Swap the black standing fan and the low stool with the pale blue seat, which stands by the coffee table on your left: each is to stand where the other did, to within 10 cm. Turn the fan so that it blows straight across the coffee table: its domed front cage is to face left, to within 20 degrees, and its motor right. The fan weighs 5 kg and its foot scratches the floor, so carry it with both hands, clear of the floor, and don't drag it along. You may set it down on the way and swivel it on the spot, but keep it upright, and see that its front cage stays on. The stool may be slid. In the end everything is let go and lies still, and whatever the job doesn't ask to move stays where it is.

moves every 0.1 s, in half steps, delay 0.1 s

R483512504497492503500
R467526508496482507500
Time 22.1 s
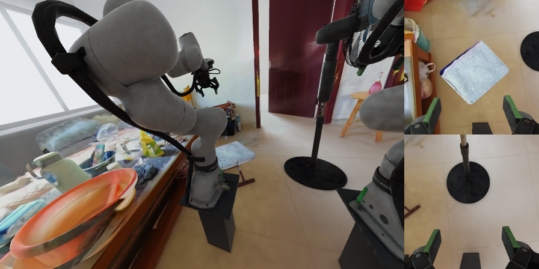C523 R674528387517589543592501461091e604482255 L511524461521587545592498462090e467481316

R422558523490460512500
R385586533483440520500
R353610543479428522500
R341622548473422522500
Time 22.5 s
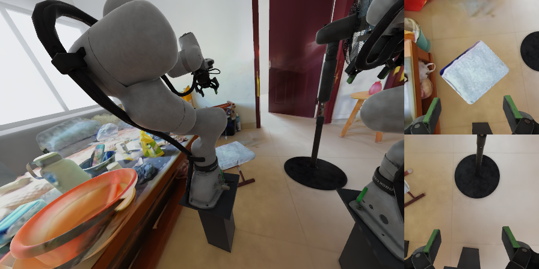C523 R664537389506591540598503478091e611481254 L511524461521587545592498462090e467481316

R338628548473422516500
R342630552474424512500
R348632554475430508500
R350636556476434503500
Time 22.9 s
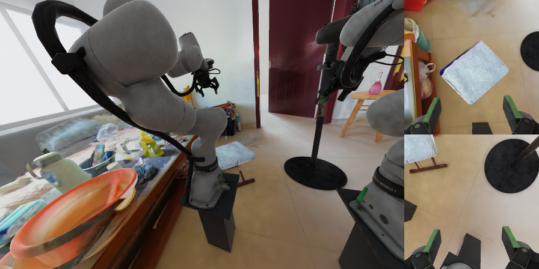C523 R639555394486595526598510516091e627472262 L511524461521587545592498462090e467481316

R351640557477440502500
R353642558482442500500
R355642563483448501500
R355644565484452500500
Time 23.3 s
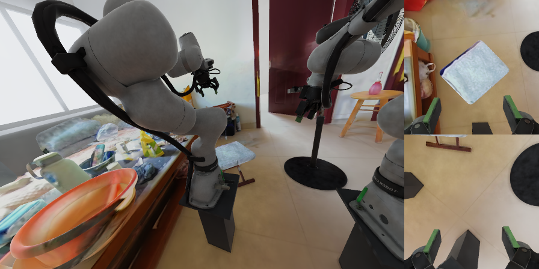C523 R616575400479597511589515543091e636460286 L511524461521587545592498462090e467481316

R357648569485460503500
R355654571486468504500
R358660574484478510500
R358666574482484511500
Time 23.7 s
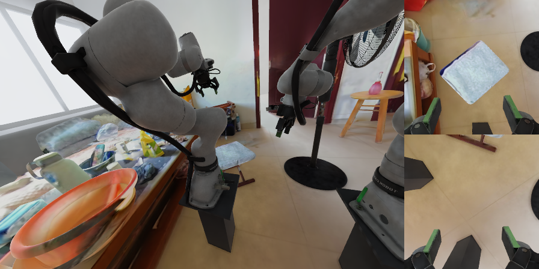C523 R594594405474597500578522558091e628456318 L511524461521587545592498462090e467481316

R361670576479498522500
R362674579475510529500
R368672577469528539500
R375666575466542550500
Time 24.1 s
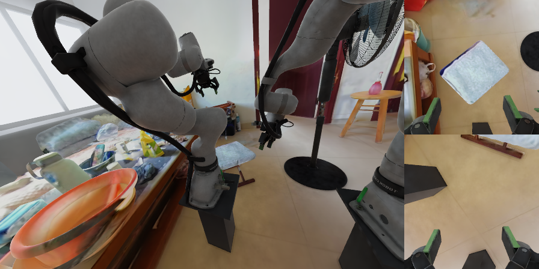C523 R573616412463592489576536554091e612466347 L511524461521587545592498462090e467481316

R395646573466556558500
R412626572470564563500
R432600568477568567500
R444580563483572567500
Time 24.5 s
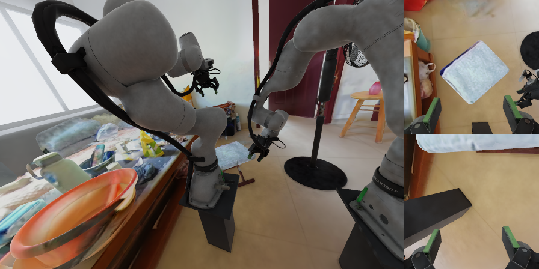C523 R558637418437577487573564524091e609484370 L511524461521587545592498462090e467481316

R455564559491574566500
R463554555498576564500
R471544552506576563500
R478540550512578560500
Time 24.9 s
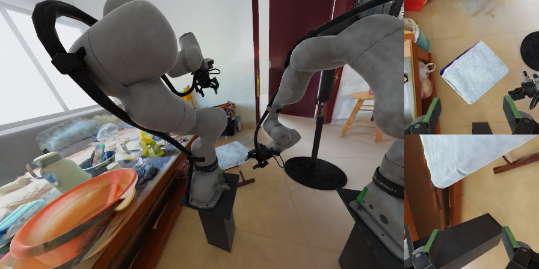C523 R551647423415552512551586494091e618501383 L511524461521587545592498462090e467481316

R487534549519578555500
R492532549524578552500
R492526546526570541500
R492522546525564532500
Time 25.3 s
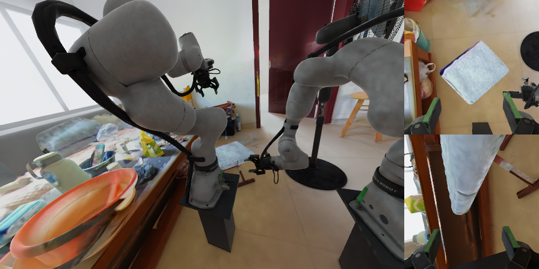C523 R549651428415524548520597487091e628518390 L511524461521587545592498462090e467481316

R489516546520548523500
R487512546515534513500
R490506539510520506500
R497502531506512502500
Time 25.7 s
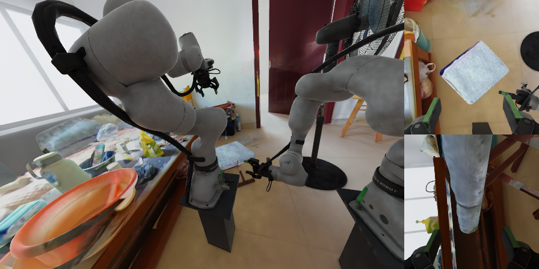C523 R547653432427509567506600493091e633532392 L511524461521587545592498462090e467481316

R502498523504508501500
R504498517503506500500
R504498511503506500500
R504498511
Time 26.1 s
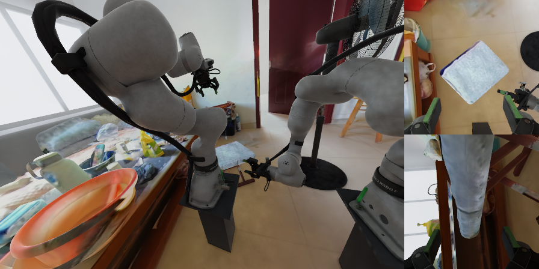C523 R546653434428508569505600494091e632534392 L511524461521587545592498462090e467481316

R502498510
R502500510
R503500508
R505500510
R505500510
R505500510
R505500510
R505500510
R503500508
R502500504
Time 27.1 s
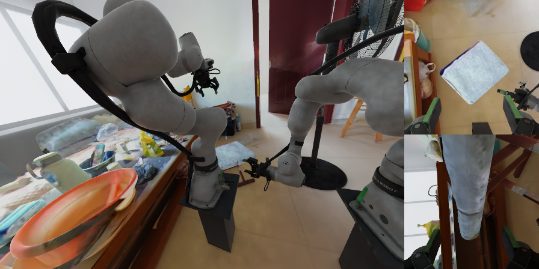C523 R546653435429508570505600494091e633535392 L511524461521587545592498462090e467481316

hold
hold
hold
hold
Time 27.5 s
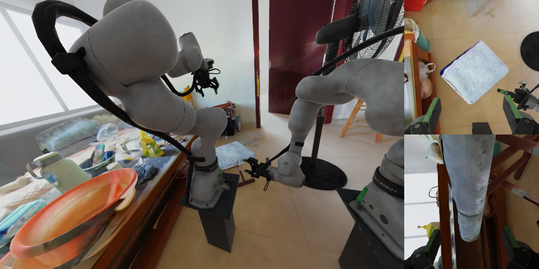C523 R547653436430507571505600495091e633535392 L511524461521587545592498462090e467481316

R489500509
R482502518
R463504534
R448510545
R436514553
R428518554497494497500
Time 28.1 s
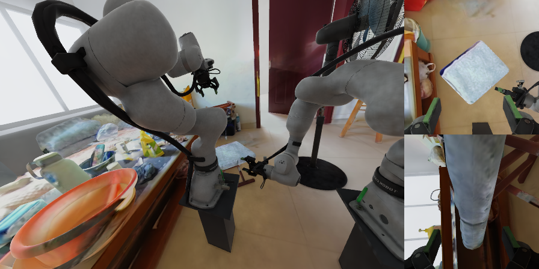C523 R543652441431505572504600496091e632537392 L511524461521587545592498462090e467481316

R430518551497494497500
R433520548496494499500
R449518535494494500500
R462518523494494500500
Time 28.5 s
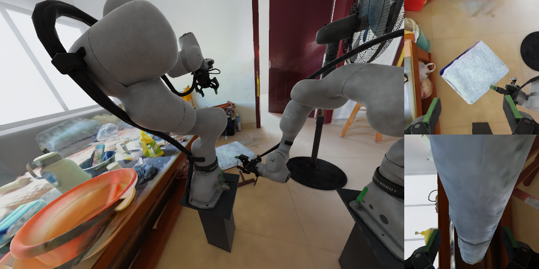C523 R535653449431505572505600497091e627539392 L511524461521587545592498462090e467481316

R476516513494496500460
R484516507493496499460
R486514501493496499460
R487512500493496499460
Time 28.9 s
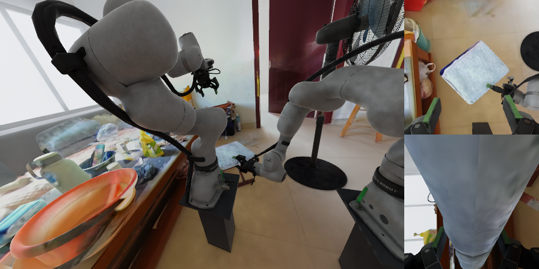C523 R532654452431505572505600497071e625541392 L511524461521587545592498462090e467481316

R486508498494494500460
R484504500494494500460
R484504500494494500460
R484506500494494500460
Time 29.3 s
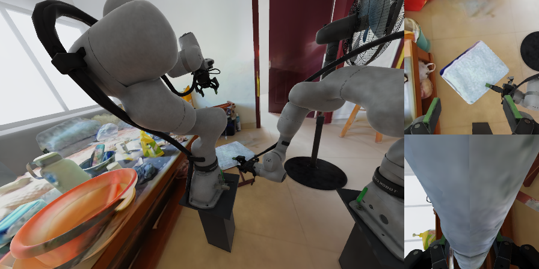C523 R532654451431506572505600497062e625541392 L511524461521587545592498462090e467481316

R484506500494494500490
R484506500494494500490
R484504500494494500490
R484504500494494500490
R486506498494494500490
R486506498494494500490
R486504498494494500490
R487494497494494500490
R488482495494494500490
R492482488494492500490
R496482480494492500490
R502482470494490500490
R508482460496488499490
R518482445496484499490
R526482433497482500490
R538480419497480500490
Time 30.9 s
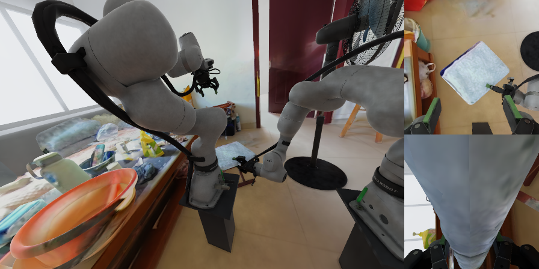C523 R533654450430506571505600496062e626540392 L511524461521587545592498462090e467481316

R544480411497478500490
R552482402497478500490
R557480396497476500490
R565480390498476499490
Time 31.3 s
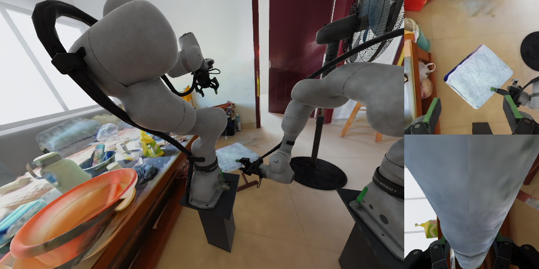C523 R538654441426506566505600496062e629538393 L511524461521587545592498462090e467481316

R570480384498476499490
R576480381498474499490
R581480377498474499490
R584480377498474499490
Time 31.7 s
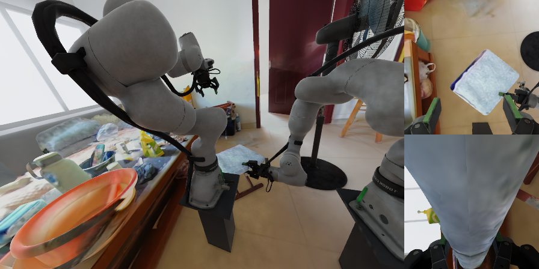C523 R546654428420506559505600497062e633535392 L511524461521587545592498462090e467481316

R585480378498474499490
R500500500500500500490
R500500500
R489500517
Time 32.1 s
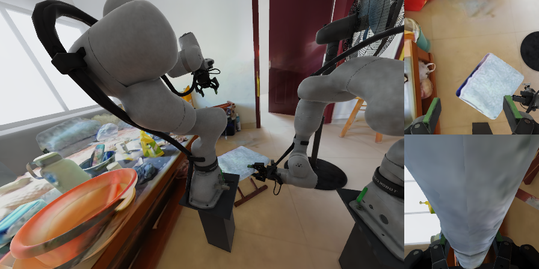C523 R551654422417505556504600497062e636534392 L511524461521587545592498462090e467481316

R491500513
R497500510
R498488509
R499478507500500497490
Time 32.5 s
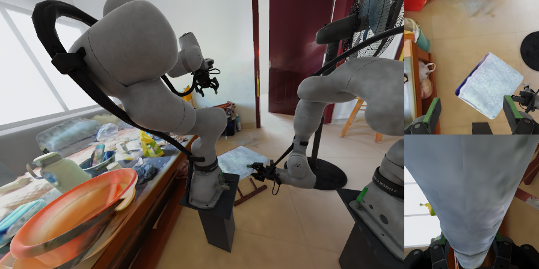C523 R550654422418505557504600497062e636535392 L511524461521587545592498462090e467481316

R502478504
R504478498500496497490
R508480494500494497490
R512480486498494496490
R515482479498490496490
R522482471498488496490
R528482461498486496490
R535482453498486496490
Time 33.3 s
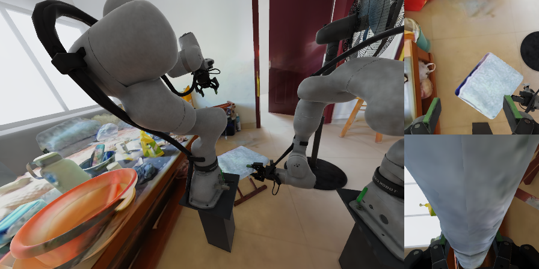C523 R550654422418505557504600497062e636535392 L511524461521587545592498462090e467481316

R541482443498484496490
R546480437498484496490
R551480431498484496490
R552480426500482497490
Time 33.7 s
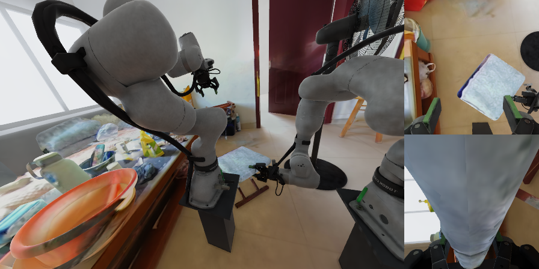C523 R554654419416506554505600496062e638533392 L511524461521587545592498462090e467481316

R556480422498482499490
R558480420498482499490
R561480416498482499490
R563480414498482499490
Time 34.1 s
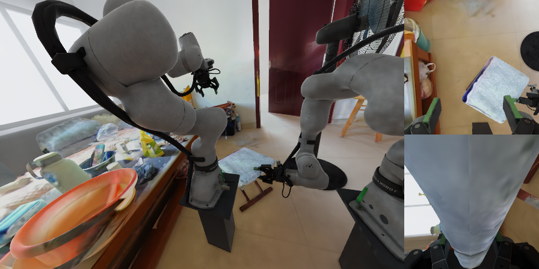C523 R560654412413507549506600496062e640532392 L511524461521587545592498462090e467481316

R568480411498482499490
R571480408500482500490
R575478406500482500490
R576480405501482498490
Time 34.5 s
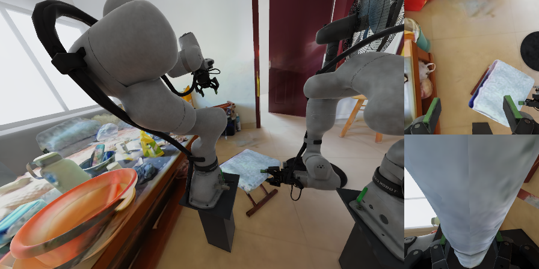C523 R567654404410507543506600497062e643532391 L511524461521587545592498462090e467481316

R578478406501482498490
R578478406501482498490
R578478406501482498490
R576478407500482500490
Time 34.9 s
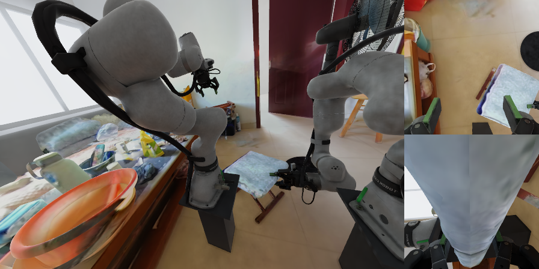C523 R577654394407507537507600497062e647531390 L511524461521587545592498462090e467481316

R578478409500482500490
R577478410500482500490
R577478410500482500490
R575478409502484501490
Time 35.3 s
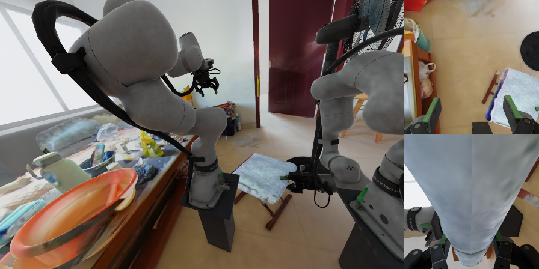C523 R587654384405508530508600497062e651531389 L511524461521587545592498462090e467481316

R575478409502484501490
R575476412500484503490
R575476412502484504490
R574476413502486504490
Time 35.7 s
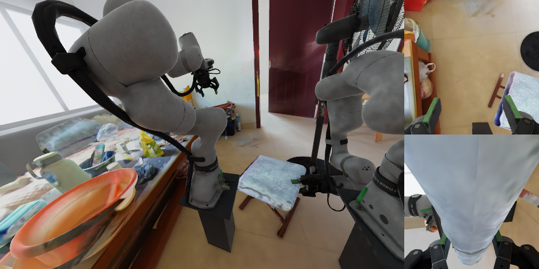C523 R597654375403510523509600497062e655532388 L511524461521587545592498462090e467481316

R574476416502486504490
R574476416502486507490
R574476419502486507490
R573476420502486507490
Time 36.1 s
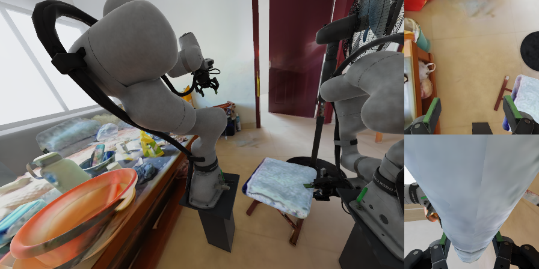C523 R607654365402510517510599498062e660533386 L511524461521587545592498462090e467481316

R567476428502488507490
R560476433502488507490
R547488445502490507490
R535498453500492506490
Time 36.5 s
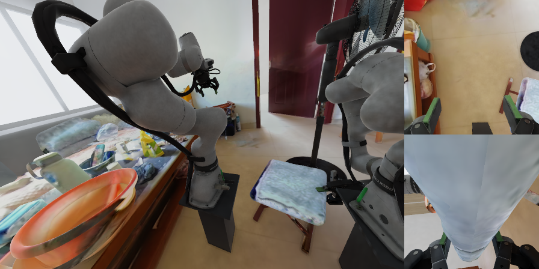C523 R615654358401510513510599498062e664535384 L511524461521587545592498462090e467481316

R524500463500494506490
R519500466502494504490
R519500466500494503490
R519500466500494503490
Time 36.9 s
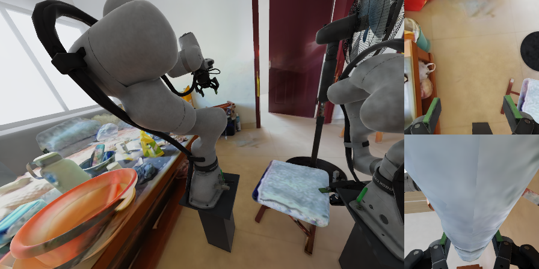C523 R617654357401508513508600499062e665536384 L511524461521587545592498462090e467481316

R519500466500494503490
R519500466500494503490
R519500466500494503490
R519500466500494500490
R519500466500494500490
R517500467500494500490
R517500467500494500490
R517500467500494500490
R517500467500494500490
R519500466500494500529
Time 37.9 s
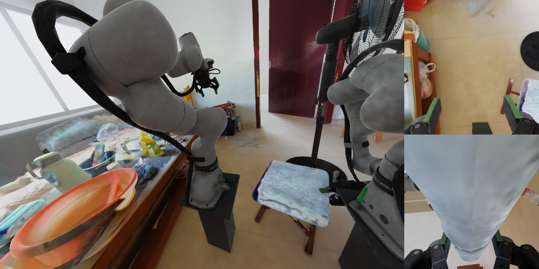C523 R617654357401508512508600499061e666536383 L511524461521587545592498462090e467481316

R517500467500494500529
R515500470500494500529
R510496479500498503521
R505492488500498503511
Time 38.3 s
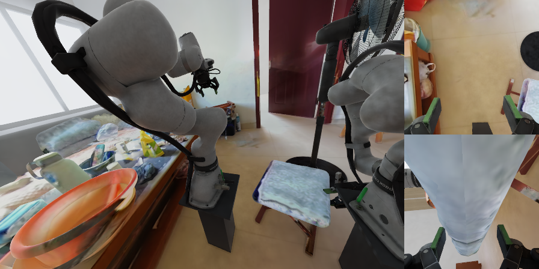C523 R619655354401509510509600499084e666537383 L511524461521587545592498462090e467481316

R502490491
R504488493
R502488494
R502488494
R502486494
R502486494
R502486494
R502486494
R523486491
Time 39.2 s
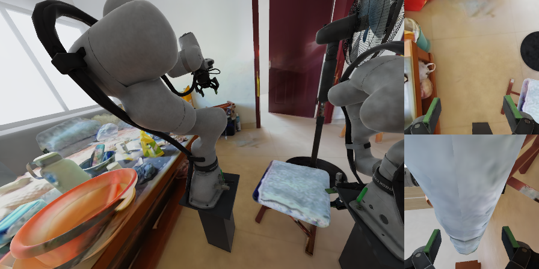C523 R619656354401509510509600499090e666538383 L511524461521587545592498462090e467481316

R545484491
R596482490 L503502500
R638478492 L506502502500502503500
R626480503499510504500 L559520514503526518500
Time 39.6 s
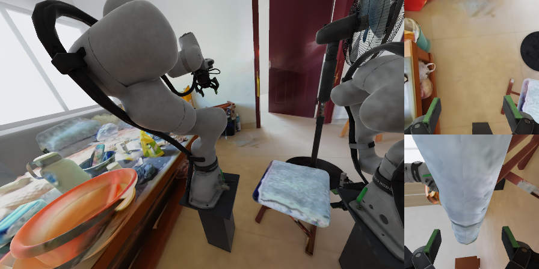C523 R626655351401509507509600500090e669538381 L511524461521587545592498462090e467481317

R597486512499514504500 L610538525504550535500
R563492525499520507500 L656554536505572546500
R544496532501522508500 L679564543503582552500
R542500541501528508500 L685564548503586552500
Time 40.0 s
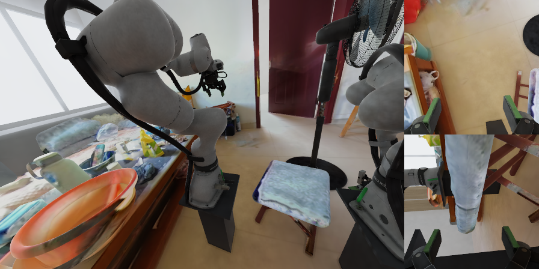C523 R642654352402509515510600502090e679537375 L524529462518589543581512442090e467475324

R544504550501534508500 L684562552504588551500
R549506563501542508500 L683560551505590549500
R552506571501548508500 L680558548505590546500
R554506578499552510500 L681558544508590543500
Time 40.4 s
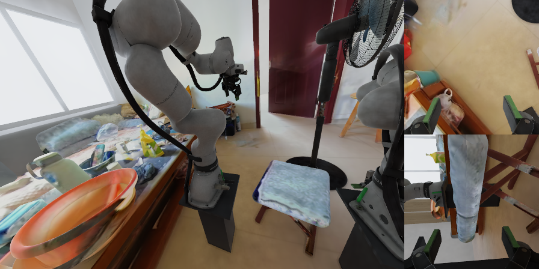C523 R649655357405507529508600502090e685539369 L551538466513591539543530415090e473461346

R556504585498556512500 L681556541512592542500
R558502589497558513500 L680556535513592540500
R558500592495558515500 L678556531516592540500
R559498595493560518500 L678556526519592540500
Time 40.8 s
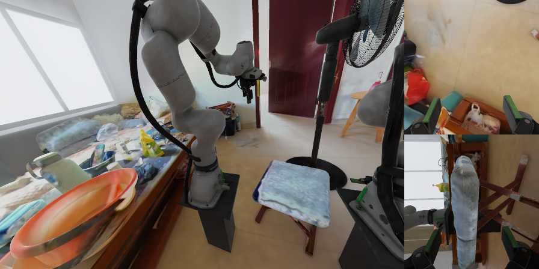C523 R657656367415505553506600500090e692540362 L576547470511592539494539408090e486455366

R559496598492560522500 L675554523523592538500
R557492599489562525500 L674554517526590538500
R555488599489562528500 L673552516527590536500
R555482599486562532500 L672550511533588536500
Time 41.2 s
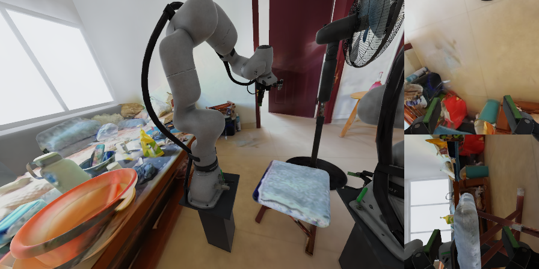C523 R666657380434502575498600496090e696541355 L600555471512589544447543427090e501457380

R553478601484562537500 L669548508535588536500
R555472602485560542500 L667548501540586534500
R556468603484560547500 L666546497544584532500
R555464605483558551500 L664544493551582530500
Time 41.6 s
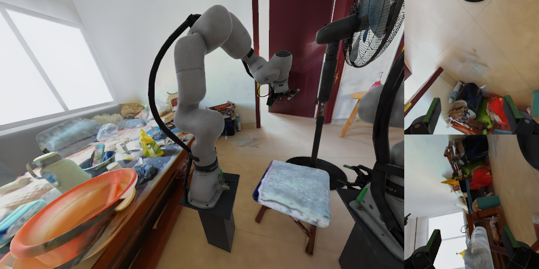C523 R673657394459498591480598493090e699541352 L623563470518583553415540466090e515462391

R554462604483556557500 L661542490555580528500
R549456603485554566500 L658540485559576524500
R546452603487552573500 L655536482563572519500
R542448602491550582500 L650534475568568513500
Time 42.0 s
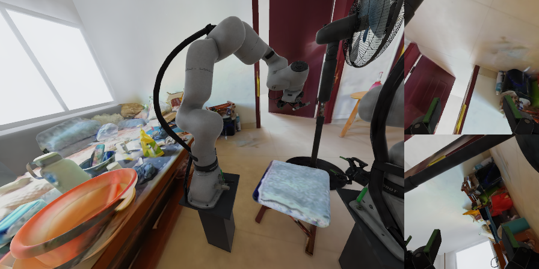C523 R681653410487496599453588498090e700537349 L645569467531569565405529514090e528470397

R541446600494548587500 L648532469570566507500
R535444598499542591500 L641526465571560497500
R532442595503538595500 L635520465572554490500
R526442593508532596500 L625514465569548480500
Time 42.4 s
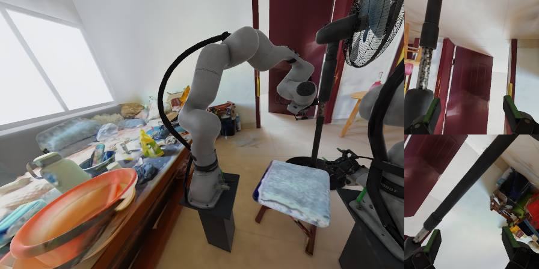C523 R688647427512496599422562512090e701533347 L664575462553546571417513553090e540479398

R523442590512528597500 L618510464565544474500
R518450581513522587500 L604506471554538470500
R514456573510516577500 L590502477543532471500
R510470556506510558500 L572498493528524477500
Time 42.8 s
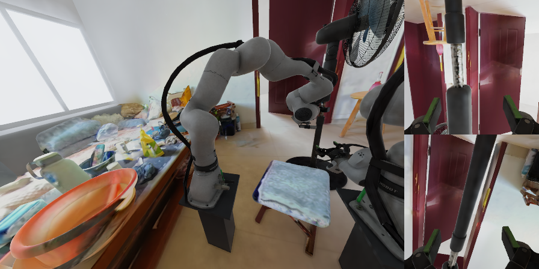C523 R692639442527498596406522527090e702529345 L680578456572517567432502573090e549488396

R508482546505506541500 L557494504518516482500
R505492528501504527500 L539488510510508488500
R500498516499502517500 L526486506506504492500e516518487
R496502507497502513500 L517486501504504495500e510508485
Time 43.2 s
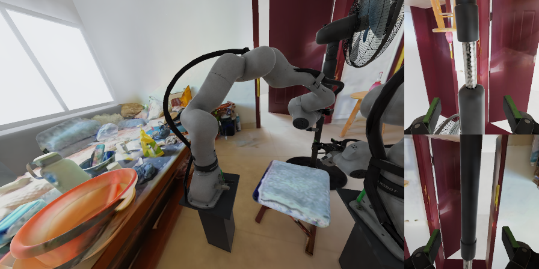C523 R694636449531499595405505531090e702528344 L687579456578505562437500578090e554495397

R495502503497500510500 L512488495505504497500
R493502502497500510500 L509492492
R493500502498500509500 L508494494
R493500502498500509500 L505494497
